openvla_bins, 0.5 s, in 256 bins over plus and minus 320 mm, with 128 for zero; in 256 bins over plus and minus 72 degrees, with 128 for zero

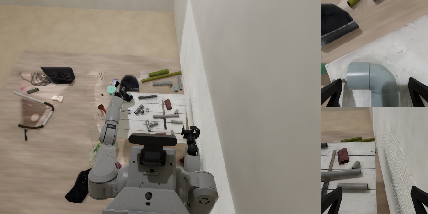R 228 156 1309, 5 -66 75, 100 7 0, 89. L -311 -108 1648, 30 -8 95, 85 46 -23, 85. Camera 1440, 1 -46 -89

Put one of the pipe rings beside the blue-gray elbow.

128 128 128 128 128 128 252 129 127 103 126 126 130 241
